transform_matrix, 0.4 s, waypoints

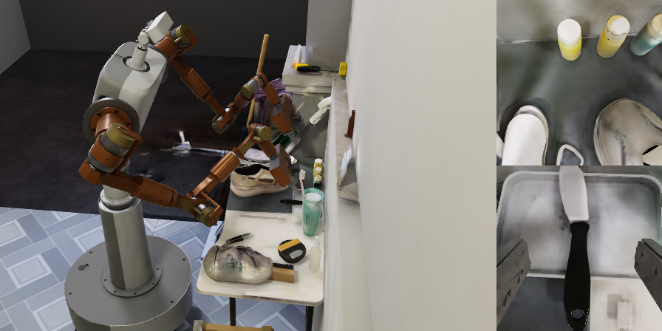R 532 32 128, 55 3 -83, 5 -100 0, 51. L 527 284 194, 53 -5 -85, -8 -100 1, 84. Camera 519 -1561 1300, -9 82 -56, 99 10 0
right matrix: 0.832 0.050 0.552 0.532 0.041 -0.999 0.029 0.032 0.553 -0.002 -0.833 0.128; gripper: 0.051
left matrix: 0.845 -0.084 0.529 0.527 -0.068 -0.996 -0.050 0.284 0.531 0.006 -0.847 0.194; gripper: 0.084

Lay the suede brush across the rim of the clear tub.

right matrix: 0.835 0.060 0.547 0.516 0.050 -0.998 0.033 0.030 0.548 0.000 -0.836 0.148; gripper: 0.084
left matrix: 0.846 -0.084 0.527 0.525 -0.069 -0.996 -0.049 0.283 0.529 0.005 -0.849 0.192
